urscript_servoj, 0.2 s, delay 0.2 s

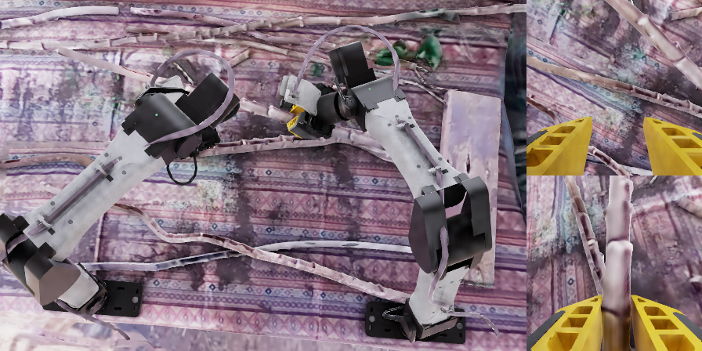R joints 24 117 91 -44 -35 -49, 382 -55 111, 2 64 -76, 98 -15 -10, 21. L joints -39 101 98 -78 -16 -66, 303 141 200, 29 13 -95, 46 -89 2, 47. Camera 52 -17 1045, 22 2 -98, 8 -100 0
servoj([0.4174, 2.0505, 1.5875, -0.7602, -0.6153, -0.8531]) # right
rq_move(197) # right
servoj([-0.6856, 1.7649, 1.7094, -1.3678, -0.2817, -1.1503]) # left
rq_move(129) # left

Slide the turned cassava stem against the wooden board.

servoj([0.3170, 2.2789, 1.8769, -0.9343, -0.7148, -1.1953]) # right
rq_move(255) # right
servoj([-0.6517, 1.7797, 1.7027, -1.2713, -0.1257, -0.4512]) # left
rq_move(128) # left
